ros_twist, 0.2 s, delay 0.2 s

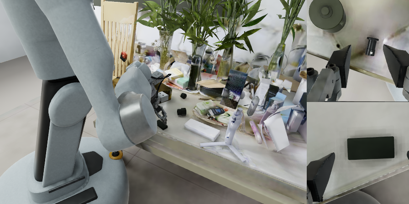R 345 -80 42, 37 6 -93, 15 -99 0, 86. L 218 244 87, 28 -26 -92, -64 -77 2, 41. Camera -49 -720 631, 41 73 -54, 87 -49 0

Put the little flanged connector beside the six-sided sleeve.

right_twist: {linear: {x: -0.007, y: 0.005, z: -0.003}, angular: {x: 0.02, y: 0.02, z: -0.01}}
right_gripper: {position: 0.086}
left_twist: {linear: {x: -0.023, y: -0.024, z: -0.031}, angular: {x: -0.01, y: 0.00, z: -0.17}}
left_gripper: {position: 0.041}
